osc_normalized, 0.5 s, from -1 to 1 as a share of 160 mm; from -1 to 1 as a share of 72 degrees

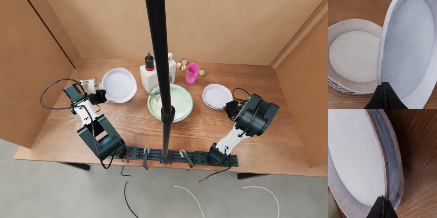R 330 -357 43, 61 32 -73, -66 -31 -69, 2. L 291 373 181, 84 -19 -51, -3 -95 30, 3. Camera -187 6 878, 49 3 -87, 7 -100 1

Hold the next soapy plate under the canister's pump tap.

[0.007, 0.007, 0.010, 0.006, -0.007, 0.004, 1.00, 0.186, 0.209, -0.304, -0.416, 0.295, 0.262, 1.00]
